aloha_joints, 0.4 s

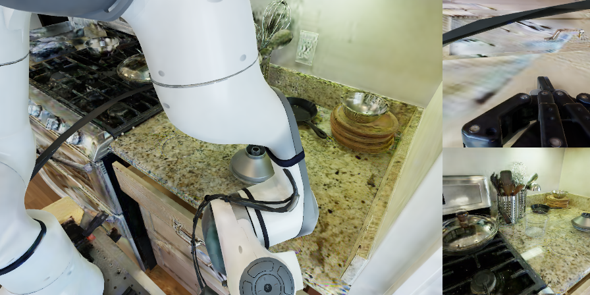R joints -34 23 -13 -148 77 146 -125, 285 -236 -86, 33 32 -89, -15 95 28, 0. Camera 30 -389 560, 58 49 -65, 65 -76 0
[-0.588, 0.409, -0.221, -2.581, 1.345, 2.556, -2.187, 0.00]

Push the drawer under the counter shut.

[-0.599, 0.453, -0.180, -2.512, 1.416, 2.516, -2.236, 0.00]
